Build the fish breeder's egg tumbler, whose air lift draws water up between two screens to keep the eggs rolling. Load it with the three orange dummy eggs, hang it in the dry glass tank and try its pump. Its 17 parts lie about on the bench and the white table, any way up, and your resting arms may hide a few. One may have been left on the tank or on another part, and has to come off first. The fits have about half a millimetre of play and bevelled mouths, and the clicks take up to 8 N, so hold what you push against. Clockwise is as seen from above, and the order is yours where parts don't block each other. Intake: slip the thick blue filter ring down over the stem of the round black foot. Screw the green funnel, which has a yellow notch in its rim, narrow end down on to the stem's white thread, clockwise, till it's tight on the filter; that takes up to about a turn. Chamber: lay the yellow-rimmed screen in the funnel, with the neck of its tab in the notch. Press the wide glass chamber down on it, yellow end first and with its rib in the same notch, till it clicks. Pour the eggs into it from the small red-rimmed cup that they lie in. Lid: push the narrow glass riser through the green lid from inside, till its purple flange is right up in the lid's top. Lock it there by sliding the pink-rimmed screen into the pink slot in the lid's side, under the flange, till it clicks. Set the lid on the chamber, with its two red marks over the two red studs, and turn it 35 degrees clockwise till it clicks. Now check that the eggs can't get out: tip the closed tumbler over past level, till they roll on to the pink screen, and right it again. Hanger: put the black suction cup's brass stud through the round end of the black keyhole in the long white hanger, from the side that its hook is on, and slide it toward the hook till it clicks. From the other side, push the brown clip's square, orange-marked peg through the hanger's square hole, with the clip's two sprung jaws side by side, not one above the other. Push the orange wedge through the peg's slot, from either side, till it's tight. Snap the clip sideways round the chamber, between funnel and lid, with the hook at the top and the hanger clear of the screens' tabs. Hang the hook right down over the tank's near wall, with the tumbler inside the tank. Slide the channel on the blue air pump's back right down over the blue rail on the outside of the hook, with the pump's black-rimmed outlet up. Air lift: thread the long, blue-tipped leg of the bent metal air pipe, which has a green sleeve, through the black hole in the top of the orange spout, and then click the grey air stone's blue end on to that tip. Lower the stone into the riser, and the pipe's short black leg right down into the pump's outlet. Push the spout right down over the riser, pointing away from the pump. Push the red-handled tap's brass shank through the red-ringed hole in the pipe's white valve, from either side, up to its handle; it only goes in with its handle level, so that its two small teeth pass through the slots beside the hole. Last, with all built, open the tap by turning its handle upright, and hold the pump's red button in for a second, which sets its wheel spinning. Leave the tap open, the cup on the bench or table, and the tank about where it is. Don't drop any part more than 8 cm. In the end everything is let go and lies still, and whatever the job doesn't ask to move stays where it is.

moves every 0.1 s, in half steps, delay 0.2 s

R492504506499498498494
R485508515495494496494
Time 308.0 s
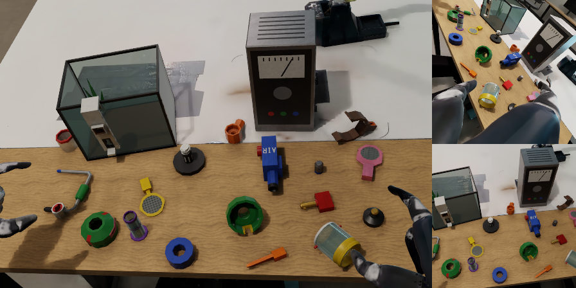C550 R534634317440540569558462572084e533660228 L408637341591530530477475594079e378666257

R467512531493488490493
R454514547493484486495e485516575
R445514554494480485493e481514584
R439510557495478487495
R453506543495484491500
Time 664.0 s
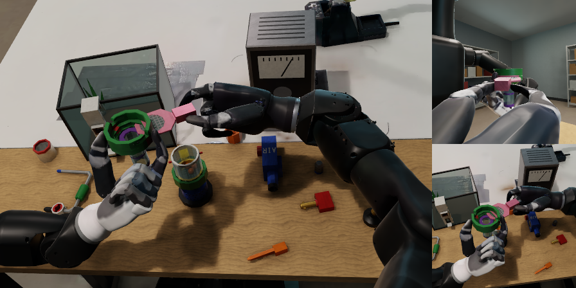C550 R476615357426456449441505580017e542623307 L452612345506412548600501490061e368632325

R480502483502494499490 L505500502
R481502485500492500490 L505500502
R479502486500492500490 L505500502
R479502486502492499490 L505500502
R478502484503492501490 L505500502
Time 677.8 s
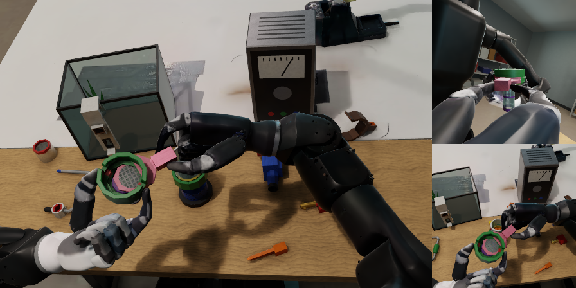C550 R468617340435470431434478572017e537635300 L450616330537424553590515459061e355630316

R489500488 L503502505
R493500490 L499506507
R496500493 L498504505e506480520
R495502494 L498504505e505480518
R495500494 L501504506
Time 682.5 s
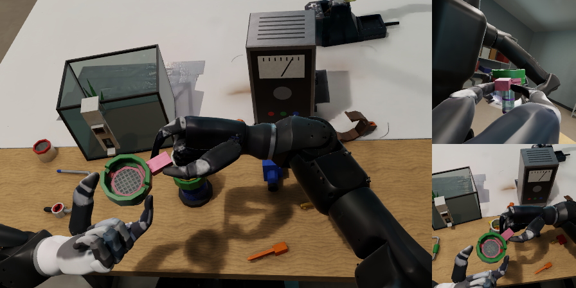C550 R467617339435470430434477571017e536636300 L449618328538424553590517460068e357623323

L492504489
L492504489
L492506489e500494504
L490508489e504492507
L495504491
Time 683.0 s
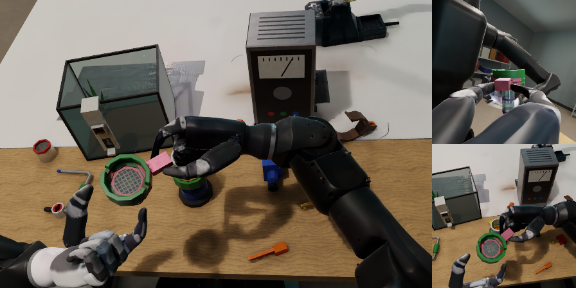C550 R467617339435470430434477571017e536636300 L447620326538424553590517460068e356622323

L498498496
hold
hold
R500490500
R500478500
R500452500
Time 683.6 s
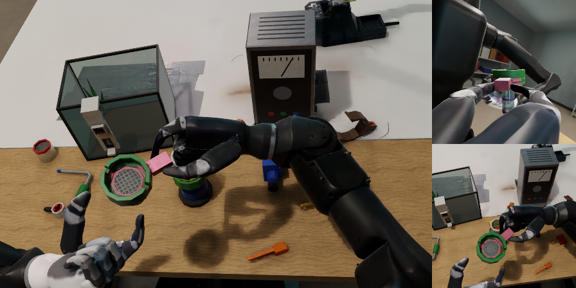C550 R467617338435470430433477571017e537635300 L447621325539425553590517459068e356622323

R501428502
R503408501
R502400499
R502404499
R502412499
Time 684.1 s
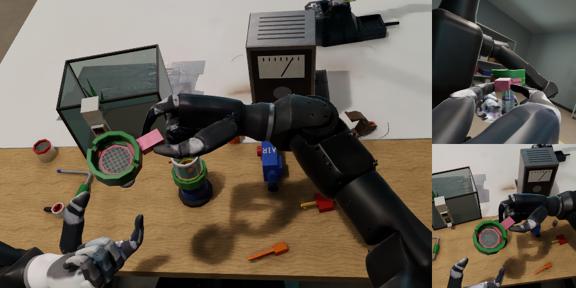C550 R467601339435469431434478572017e540630302 L446620324539424553590517459068e356622323

R500436500
R499454498
R499476498
R500488500
R500494500
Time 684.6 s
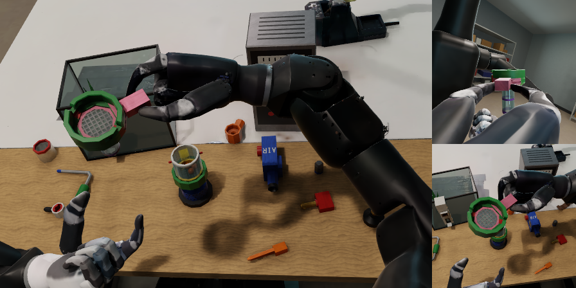C550 R467588339435471430433477571017e542623306 L446620324539424553590517459068e356622323

R500496500
R500496500
R500496500
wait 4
R498500501e500498500
R497506506501504497490e502498499
R494514510503508492490e502498499
R490524516505512488490e504498498
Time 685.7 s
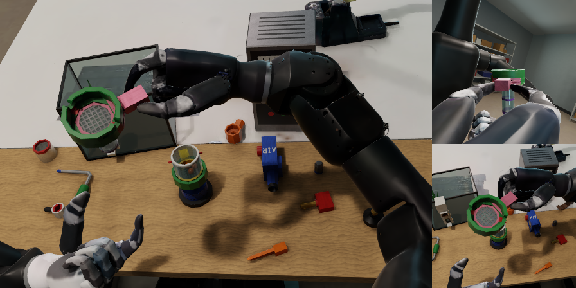C550 R467587339435470430434477572017e543623306 L446620324539424553590517459069e356622323

R489530522509514486490e504498498
R487538527511518483490e504498500
R488542533513520482490e506496499
R490546537516524478490e508496498
R494550544519526476490e508494498
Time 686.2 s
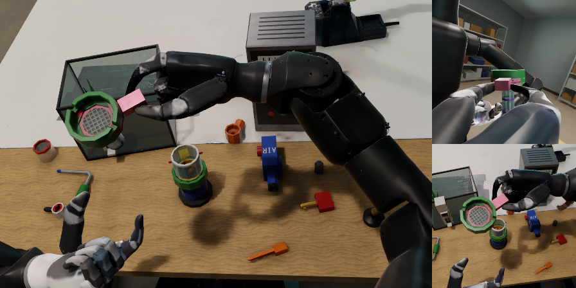C550 R465594344424483438441480578017e544622306 L446620324539424553590517459069e356622323

R498550548521526475490e510494497
R503552553523528474490e510494497
R509550556527530474490e512494496
R516548560531530473490e513494495
R522544559535530472490e512494496
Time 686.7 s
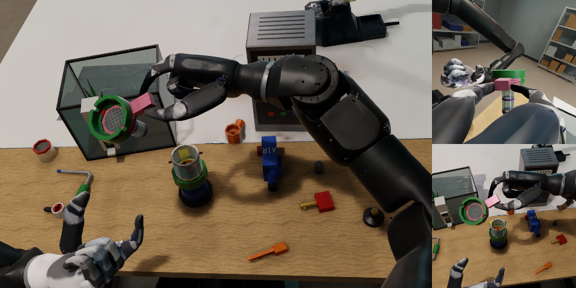C550 R465607358409514462459475588017e546621306 L446620324539424553590517459069e356622323

R527536560540530472490e513492495
R531530558541528471490e513492495
R537524557545526470490e513492495
R537512553548522470490e512490496
R538504550549520469490e513490495
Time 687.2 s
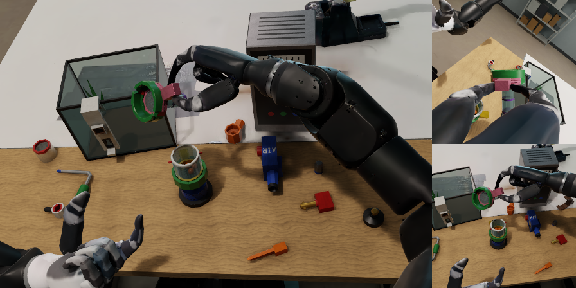C550 R471616372410543494473455585017e548619305 L446620324539424553590517459069e356622323

R537496544551518469490e513490495
R535488536554514469490e513490495
R530482527554510469490e515490494
R525478521556506468490e513490495
R517474511556502468490e513490495
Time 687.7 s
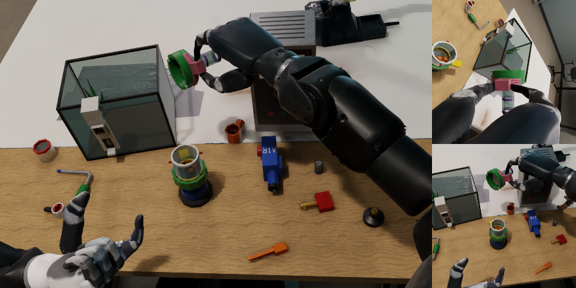C550 R481615384428559537469425559017e552617303 L446620324539424553590517459069e356622323

R510476502555498467490e513490495
R505478493553494468490e513488495
R500480487551490469490e513490495
R494484480550488467490e513490495
R489490474548486466490e513490495
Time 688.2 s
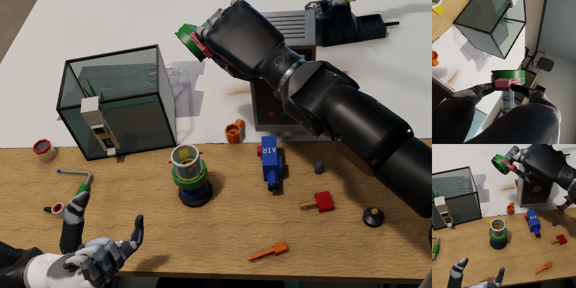C550 R483609384443551564445418517017e555615302 L446620324539424553590517459069e356622323

R485498467545484465490e512490493
R483506464542482464490e512490493
R484512461539480466490e511490494
R484520461534478466490e511490494
R487526462532478467490e511492494
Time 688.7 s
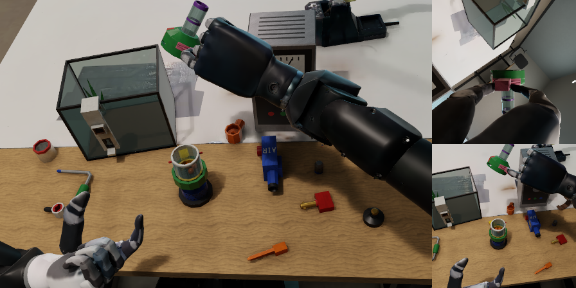C550 R479609375446539575424439477017e557613301 L446620324539424553590517459069e356622323

R488530461531480468490e509492495
R492534463526480468490e511492494
R495534464523480470490e509492495
R498534467519482472490e509494495
R500536470516484476490e507494496
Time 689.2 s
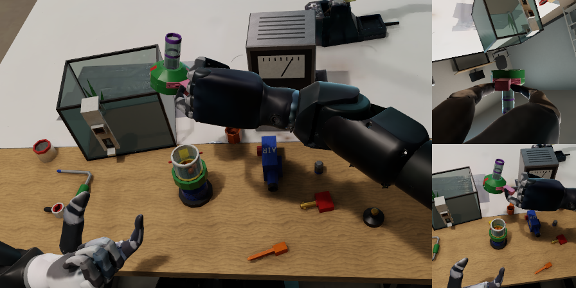C550 R476616366442535574419469451017e559611300 L446620324539424553590517459069e356622323

R502536474515486476490e507494496
R502532478514488479490e505496497
R504524482510488484490e504496498
R504522486507490487490e504496498
R505518493505494488490e504496498
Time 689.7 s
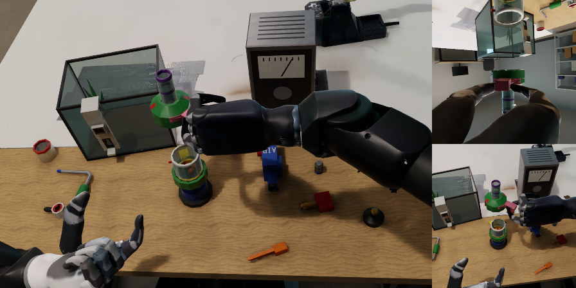C550 R476624359439538570423493436017e561610299 L446620324539424553590517459069e356622323

R503512496505498493490e502498499
R502504499e502500499
hold
hold
hold
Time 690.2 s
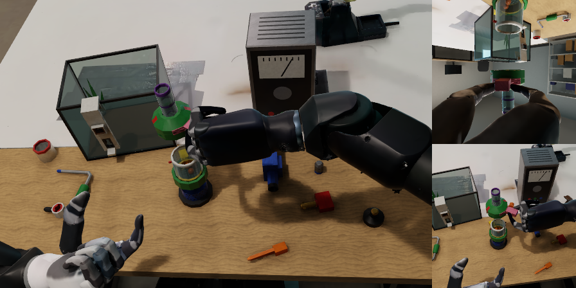C550 R477626358439539569425499434017e561610299 L446620324539424553590517459069e356622323

hold
hold
hold
R500510500
R500516500
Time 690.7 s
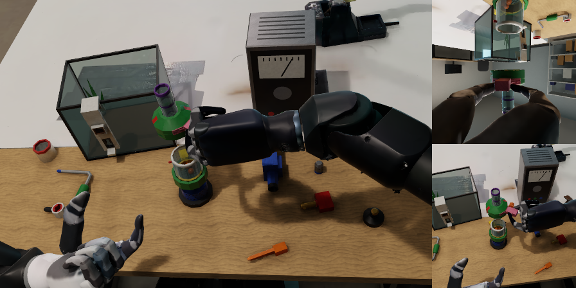C550 R477626358439539569425499434017e561610299 L446620324539424553590517459069e356622323

R500534500
R500550500
R498558496
R497554495
R496544497
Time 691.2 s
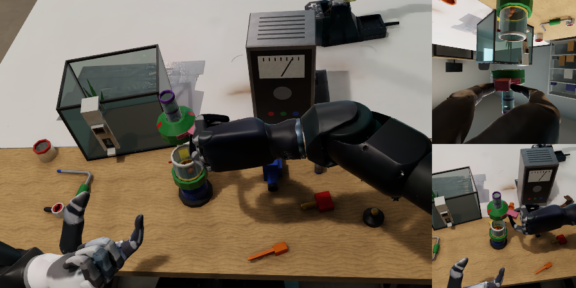C550 R478633358440538570424501434017e560613298 L446620324539424553590517459069e356622323

R496532497
R496526497
R496522497
R496522497e496502505
R496520497e496500505
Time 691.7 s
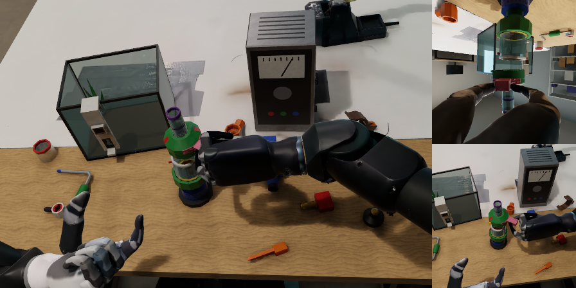C550 R478641359440538570424500435017e559617297 L446620324539424553590517459069e356622323

R497518499
R496510502
R497512499
R496510497
R496506497
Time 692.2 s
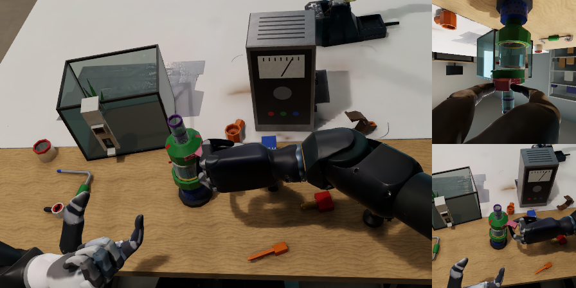C550 R478644359440538570424500435017e558618297 L446620324539424553590517459069e356622323

R496504497
R498504496
R498504496
R499504498
R499504498
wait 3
R499500498498500501490
R499498498496500502490
R501498497495498503490
R501496497496498505490
hold
hold
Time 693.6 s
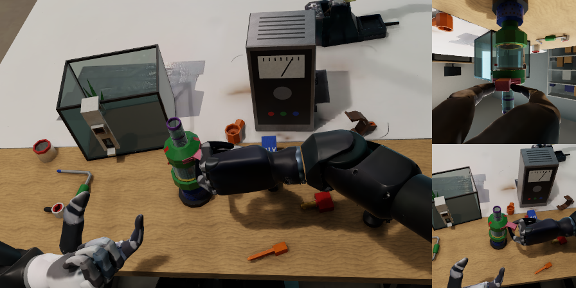C550 R477644357438539568426498433017e558619297 L446620324539424553590517459069e356622323

hold
R498496501
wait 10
R502502499
R502504499498500501490
R502510499
R501512497
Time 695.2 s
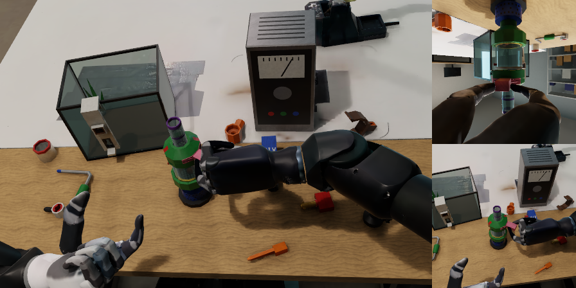C550 R477644357438539568425496434017e558619297 L446620324539424553590517459069e356622323

R498512496
R501516497
R501516497
R501516497
R504516498e500494504
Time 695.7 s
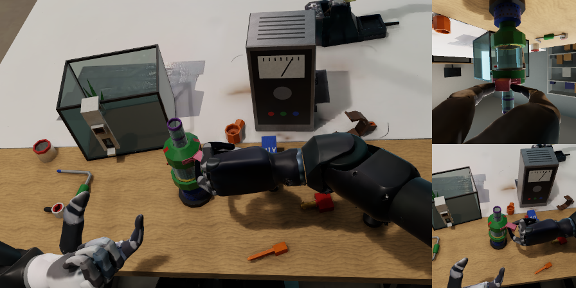C550 R477645357437538568425495434017e557620297 L446620324539424553590517459069e356622323

R504514498e500494504
R504512498
hold
hold
hold
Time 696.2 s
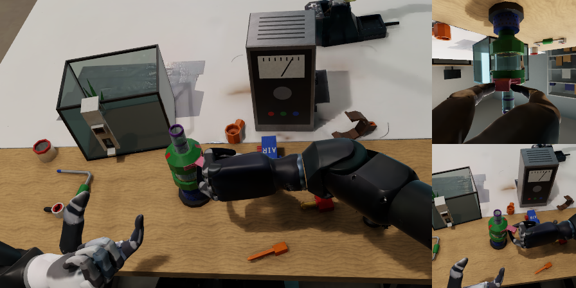C550 R477648357437539567426495433017e557620297 L446620324539424553590517459069e356622323

hold
hold
hold
hold
hold
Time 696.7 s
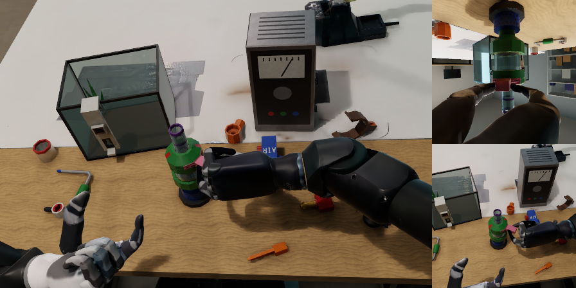C550 R477648357437539567426495433017e557620297 L446620324539424553590517459069e356622323

hold
hold
hold
R500504500
R500506500499500503490
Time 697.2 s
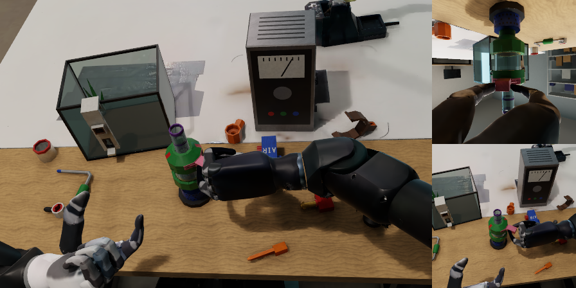C550 R477648357437539567426495433017e557620297 L446620324539424553590517459069e356622323

R498508501497500504490
R498508501497502506490
R498506501
R499506498
R501504497
R502504499
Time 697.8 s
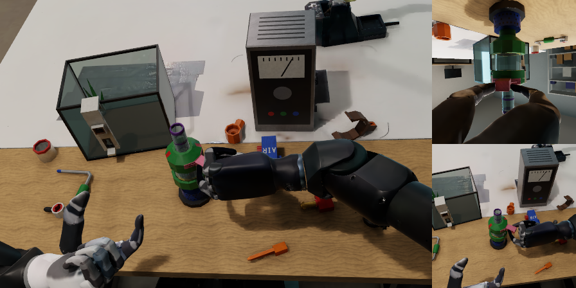C550 R477648358437538568425494434017e556621297 L446620324539424553590517459069e356622323

R500504500
R500504500
hold
hold
hold
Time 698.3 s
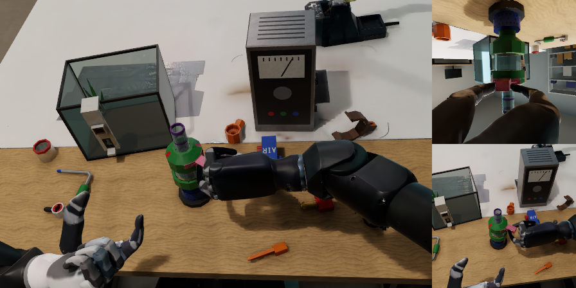C550 R477648358437538568425493434017e556621297 L446620324539424553590517459069e356622323

hold
hold
hold
hold
hold
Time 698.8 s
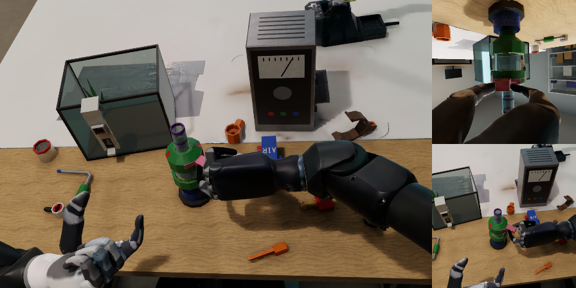C550 R477648358437538568425493434017e556621297 L446620324539424553590517459069e356621323

L495502503504498500500
L490506507508496503500
L478512518515492508500
L468518526524488512500
L465520532530484514500e480466501
L467522536533482515500e484466504
L472522533533484515500
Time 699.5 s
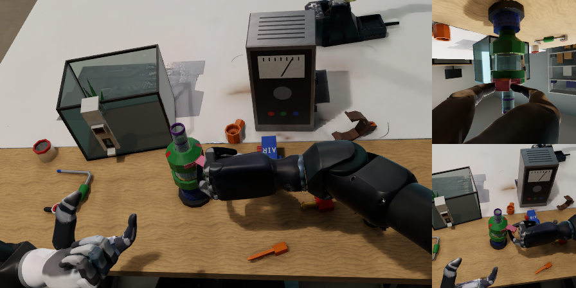C550 R477648358437538568425493434017e556621297 L441623328540419543591528469069e353618322

L477520533533484515500
L480522531533484515500
L481522533533484515500
L484522533533484515500
L487522532533484515500
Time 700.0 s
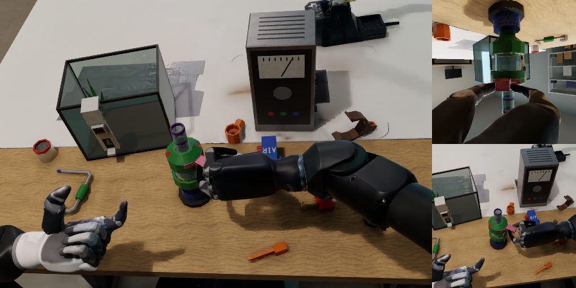C550 R477648358437538568425493434017e556621297 L436628335545415525589545492069e350614322

L491522530531484515500
L491522530531484515500
L493522529533484515500
L493522531533484515500
L497524529531484515496
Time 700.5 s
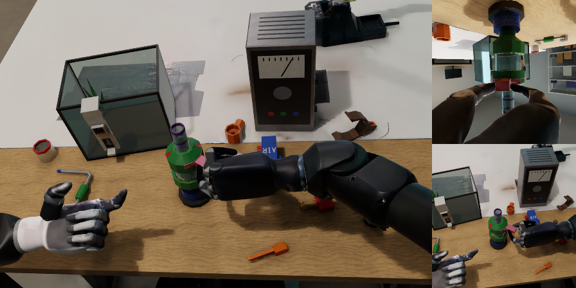C550 R477648358437538568425493434017e556621297 L433633341554416508582554518069e349613322

L501524527531484515500
L502522526531484515500
L505522527530484514500e500526487
L509524525532486513500e501532484
L507528526529484512500
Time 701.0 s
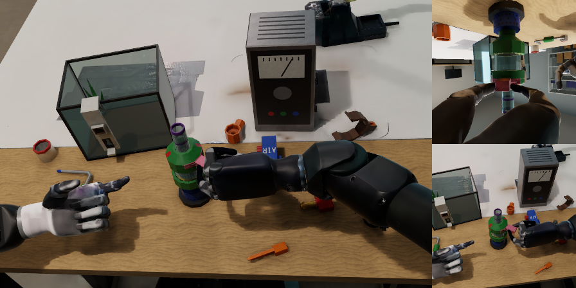C550 R477648358437538568425493434017e556621297 L434637348565424492570555545069e349614321

L509530525527484513500
L512526523530484514500e506534486
L517524523530484514500e506540481
L515526524529482512500
L517530523529484512500
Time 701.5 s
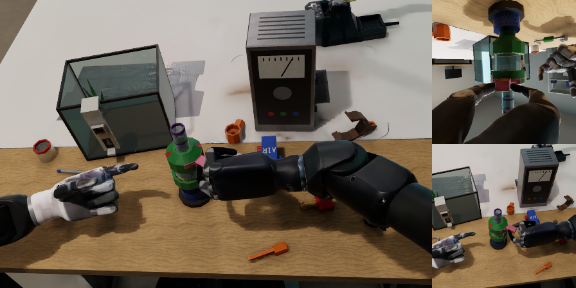C550 R477648358437538568425493434017e556621297 L437642354575437481557546568069e351620320

L520526521529484512500
L525524521529484512500e519544485
L525524521529484512500e520550483
L526530523526484511500
L529530521526484511500
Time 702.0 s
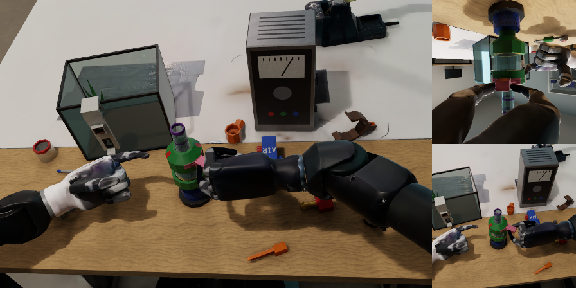C550 R477648358437538568425493434017e556621297 L442648359585453476541529586069e355628318

L535526520526484511500
L534520518523486510500
L526516511516490505500
L521512509514492504500e524538481
L520514508511492503500e522538477
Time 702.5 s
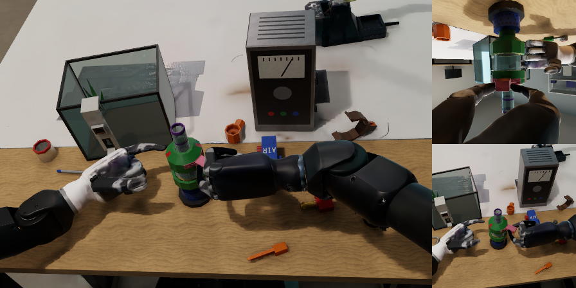C550 R477648358437538568425493434017e556621297 L450653363591467476529512595069e361636316

L517516507506492503500
L515516503506494503500
L514512504506494503500e519528481
L508508503e516530476
L508508503502496499500
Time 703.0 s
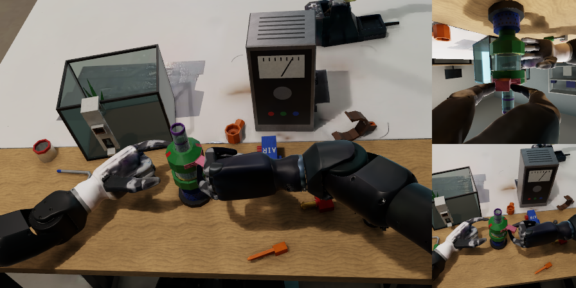C550 R477648358437538568425493434017e556621297 L454655365594474478524503597069e366642314

L510512502504496503500
L510510502504496503500
L505506502e515524481
L503504501e510522481
L501506497
